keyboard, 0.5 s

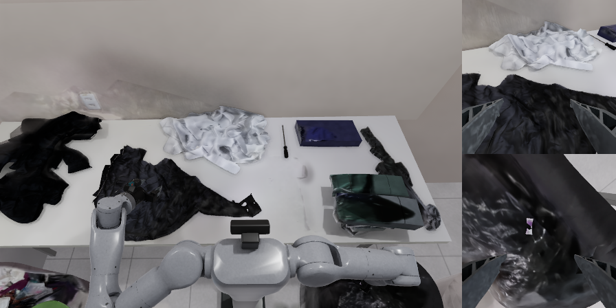R 649 1469 240, 34 94 0, 62 -22 76, 82. L -359 1040 551, 32 57 76, 93 -1 -38, 83. Camera 1247, -2 83 56, 100 2 0

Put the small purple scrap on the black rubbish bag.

esc
